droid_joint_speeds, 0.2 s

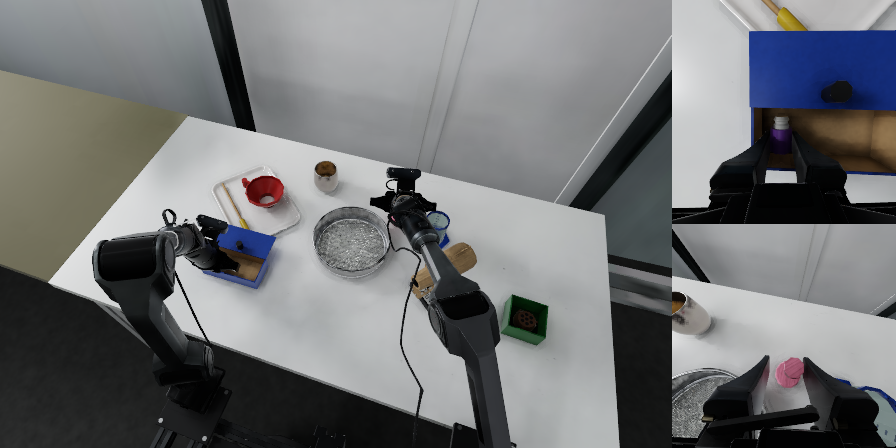R joints 33 143 -125 -24 35 35, 576 6 98, 71 13 -70, 20 -98 1, 40. L joints 28 98 -38 -16 19 41, 273 418 24, 27 8 -96, 3 -100 -7, 26. Camera -109 -50 928, 55 19 -82, 33 -95 -1

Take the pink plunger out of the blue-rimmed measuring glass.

[0.00, 0.00, 0.00, -0.01, 0.00, 0.01, 0.60, 0.00, 0.00, 0.00, 0.00, 0.00, 0.00, 0.86]
